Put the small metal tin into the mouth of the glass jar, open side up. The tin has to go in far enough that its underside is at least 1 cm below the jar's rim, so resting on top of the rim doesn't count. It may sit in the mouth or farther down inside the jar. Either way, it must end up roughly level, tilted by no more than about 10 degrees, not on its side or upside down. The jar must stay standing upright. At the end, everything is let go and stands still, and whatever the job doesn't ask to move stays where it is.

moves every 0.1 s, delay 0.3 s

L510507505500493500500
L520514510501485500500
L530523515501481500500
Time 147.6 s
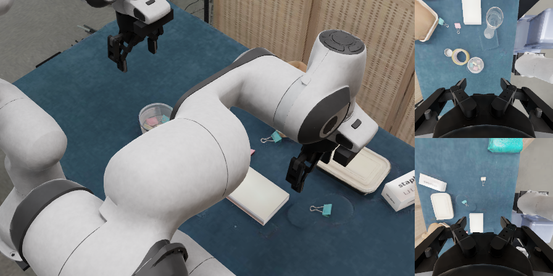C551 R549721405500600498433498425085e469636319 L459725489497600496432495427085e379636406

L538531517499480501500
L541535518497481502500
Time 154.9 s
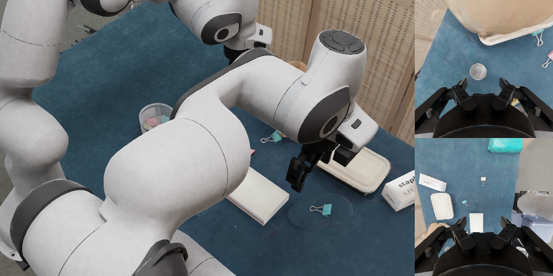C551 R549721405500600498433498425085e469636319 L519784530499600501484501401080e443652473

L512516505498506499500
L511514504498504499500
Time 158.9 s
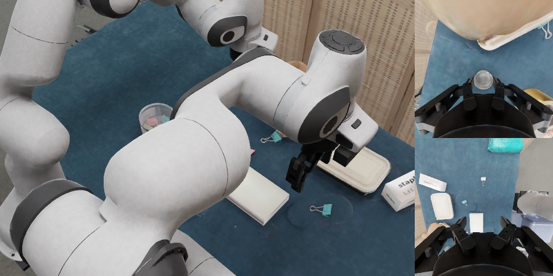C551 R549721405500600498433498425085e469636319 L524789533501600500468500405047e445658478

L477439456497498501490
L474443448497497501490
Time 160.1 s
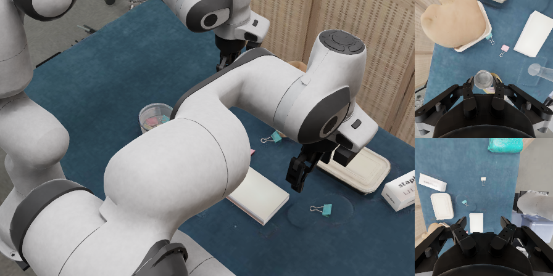C551 R549721405500600498433498425085e469636319 L513753505500600502465502406047e425633448

L479479455497496500490
L478479453498496500490
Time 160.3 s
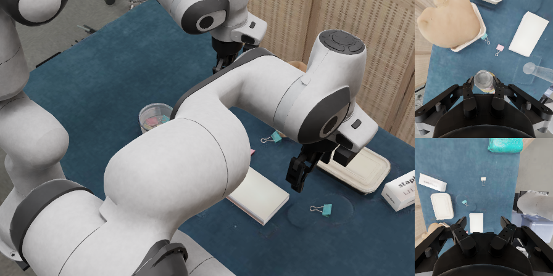C551 R549721405500600498433498425085e469636319 L511751501500600502464502407047e422632444

L477480451498495500490
L475480446498495500490
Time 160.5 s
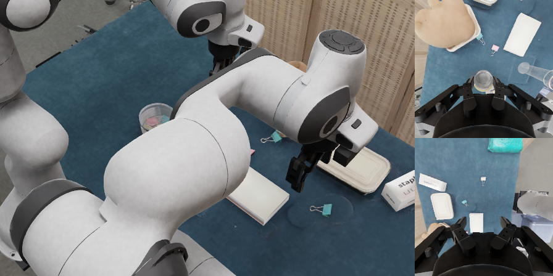C551 R549721405500600498433498425085e469636319 L509749495500600502464501407047e419631440

L478483455498496500490
L477483454498496500490
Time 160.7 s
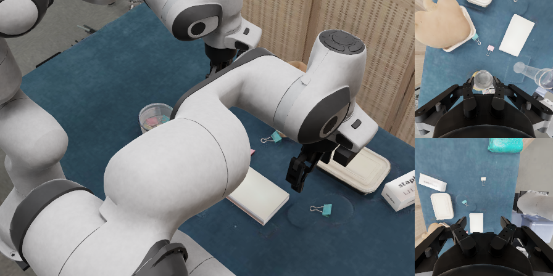C551 R549721405500600498433498425085e469636319 L507747490500600502464502407047e416630435

L476484452498496499490
L475485447498496499490
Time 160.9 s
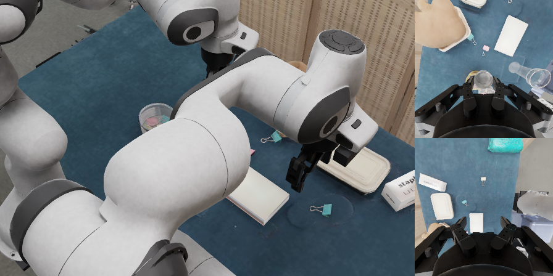C551 R549721405500600498433498425085e469636319 L504746484499600501465501406047e412629431

L478487455498496499490
L477488453498496500490
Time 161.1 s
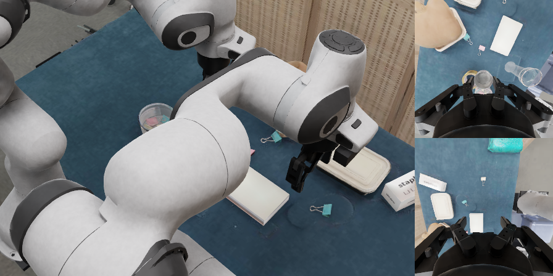C551 R549721405500600498433498425085e469636319 L503744481499600502464501407047e410629428

L475489451498496500490
L475490448498496500490
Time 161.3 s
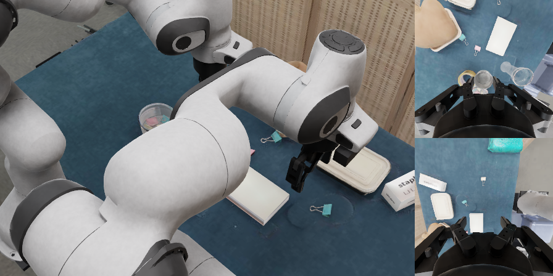C551 R549721405500600498433498425085e469636319 L500743474500600501464501407047e405629423

L478491455498496499490
L479492459499496499490
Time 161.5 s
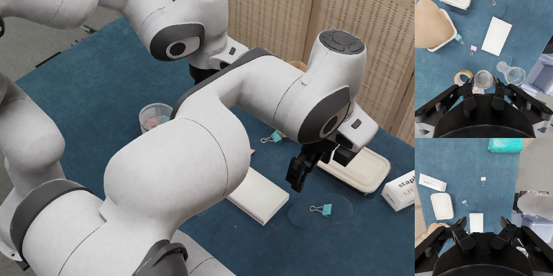C551 R549721405500600498433498425085e469636319 L498742469499600501464501407047e401629420

L480493463498496499490
L481495465498496499490
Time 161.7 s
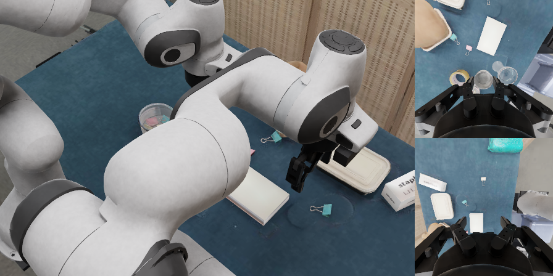C551 R549721405500600498433498425085e469636319 L496742463499600501464501407047e398630416

L483495468498496499490
L484495471498496499490
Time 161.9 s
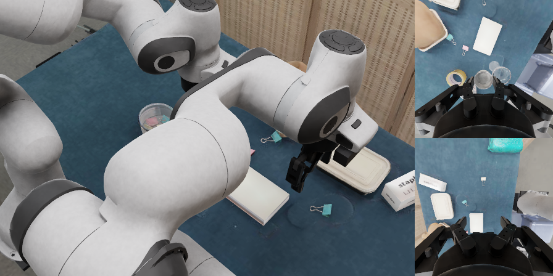C551 R549721405500600498433498425085e469636319 L494741458499600502464501407047e394631414

L486495474498496499490
L487495476498496499490
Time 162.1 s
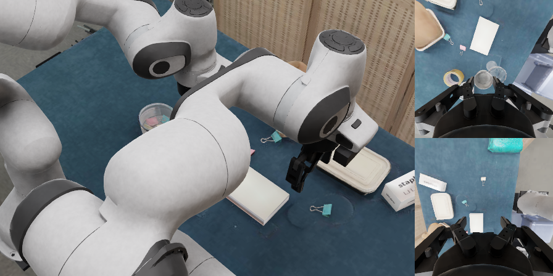C551 R549721405500600498433498425085e469636319 L493741456499600502465501407047e392632412

L488495478498496500490
L488495478497496500490
